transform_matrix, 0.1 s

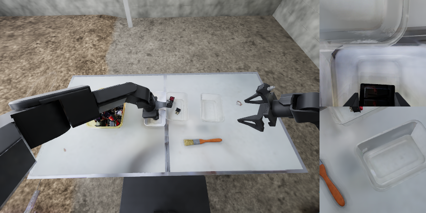R 455 -299 195, 34 54 -77, 85 -53 -1, 99. L 507 50 48, -1 -29 -96, -100 3 0, 31. Base. Camera 220 27 640, 49 1 -87, 0 -100 -1
right matrix: 0.411 0.847 0.337 0.455 0.648 -0.532 0.545 -0.299 0.641 -0.005 -0.768 0.195; gripper: 0.099
left matrix: -0.030 -1.000 -0.010 0.507 -0.955 0.031 -0.294 0.050 0.294 0.001 -0.956 0.048; gripper: 0.031
base: 0.000 0.000 0.000

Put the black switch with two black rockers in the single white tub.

right matrix: 0.411 0.848 0.336 0.455 0.649 -0.530 0.545 -0.299 0.640 -0.006 -0.768 0.195
left matrix: -0.030 -0.999 -0.014 0.504 -0.956 0.033 -0.292 0.050 0.293 0.004 -0.956 0.046; gripper: 0.027
